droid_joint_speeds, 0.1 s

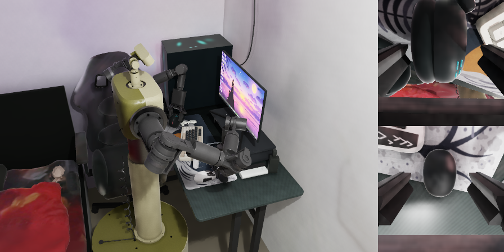R joints -33 82 31 -77 51 104 -43, 403 -163 47, 0 0 -100, 99 14 0, 64. L joints -114 -65 109 -102 -56 123 -64, 332 420 65, -27 -24 -93, 49 -87 8, 76. Camera -292 -1392 1320, 31 77 -56, 93 -37 0

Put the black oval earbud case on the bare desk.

[-0.12, 0.01, -0.06, 0.14, -0.11, -0.19, -0.07, 0.15, 0.00, 0.00, 0.00, 0.00, 0.00, 0.00, 0.00, 0.00]
